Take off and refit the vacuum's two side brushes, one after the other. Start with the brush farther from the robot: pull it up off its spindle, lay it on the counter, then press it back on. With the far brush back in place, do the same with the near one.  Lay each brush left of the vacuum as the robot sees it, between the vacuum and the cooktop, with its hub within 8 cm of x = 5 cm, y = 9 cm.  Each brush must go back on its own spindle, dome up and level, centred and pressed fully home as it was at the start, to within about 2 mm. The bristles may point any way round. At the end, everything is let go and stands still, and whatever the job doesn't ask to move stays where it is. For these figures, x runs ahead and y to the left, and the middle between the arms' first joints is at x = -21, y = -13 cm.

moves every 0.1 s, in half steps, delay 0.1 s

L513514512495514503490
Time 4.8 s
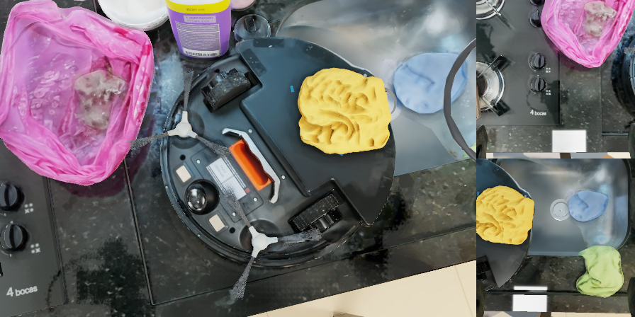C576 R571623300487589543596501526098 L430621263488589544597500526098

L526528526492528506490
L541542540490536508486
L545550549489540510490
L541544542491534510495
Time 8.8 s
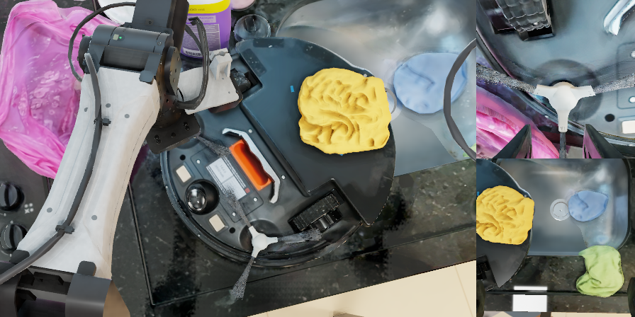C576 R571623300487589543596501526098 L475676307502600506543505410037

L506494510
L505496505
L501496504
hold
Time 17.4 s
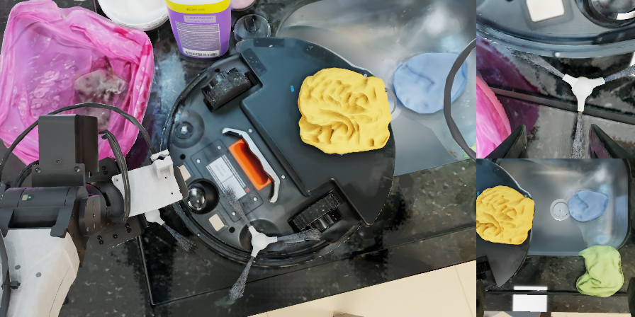C576 R571623300487589543596501526098 L462681281515596524540516410044

L516546496492510492500
L514546493492510492500
L511544490491508494500
L507544488489506495500
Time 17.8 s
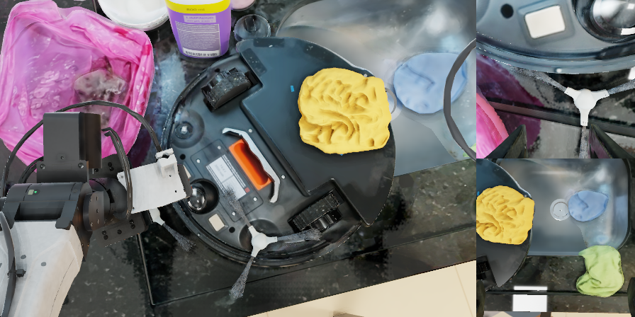C576 R571623300487589543596501526098 L463683283519595524537516408044

L506546485487506494500
L504544485489504495500
L504540485490504497500
L502534486490502497500
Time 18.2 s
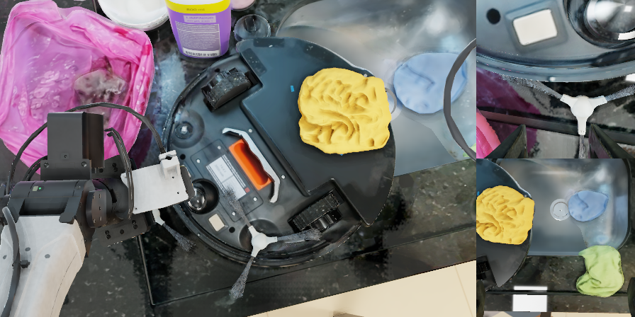C576 R571623300487589543596501526098 L464685282521595522535514407044

L501532488490502497500
L501530488490502497500
L499530487492502500500
L499524489494502500500
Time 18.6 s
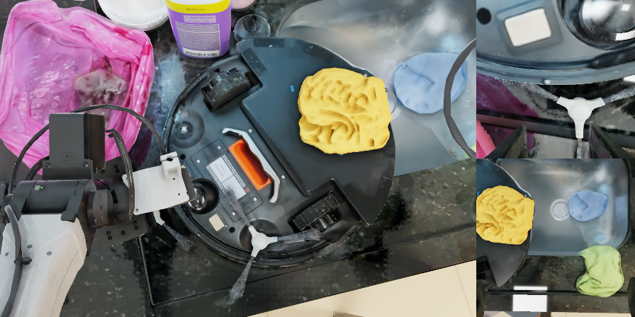C576 R571623300487589543596501526098 L465688281522596520535511407044

L498514493
L499506498
hold
hold
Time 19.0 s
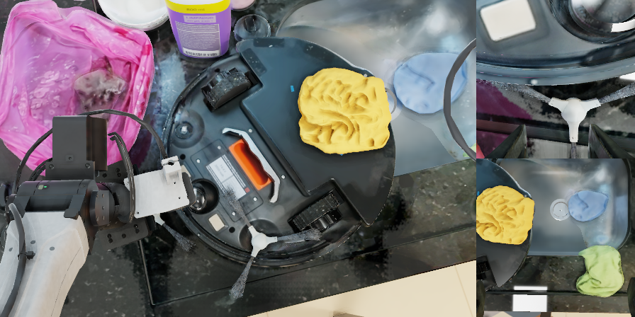C576 R571623300487589543596501526098 L465689280522596518534510407044

hold
L499516496494496500500
L500528494488496499500
L500530494487494501500
L500524494489496501500
L499516496492496500500
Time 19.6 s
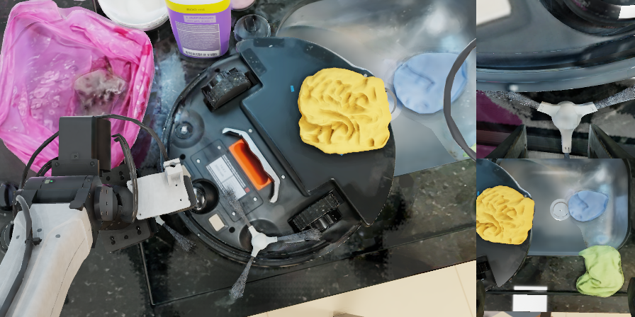C576 R571623300487589543596501526098 L465694279522597512534504406044

L499514498493496502500
L499514498493496502500
L498510499495496503500
L498510499495496503500
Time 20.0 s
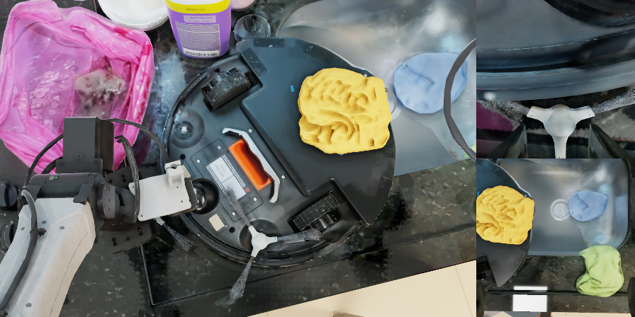C576 R571623300487589543596501526098 L465697278522597508535500406044

L499510498495496503500
L498510499495496503500
L498506499
hold
